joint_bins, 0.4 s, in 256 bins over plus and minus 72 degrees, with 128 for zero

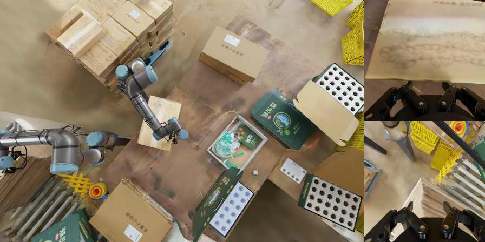R joints -69 -100 103 -100 -89 9, -369 -596 471, -11 -7 -99, 22 -98 5, 87. L joints 51 -45 70 -104 -101 -44, 601 -75 181, -26 -2 -97, -11 99 0, 87. Camera 689 -138 1547, -5 16 -99, 95 30 0

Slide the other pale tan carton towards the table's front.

128 128 128 128 128 128 253 123 124 135 125 129 131 255
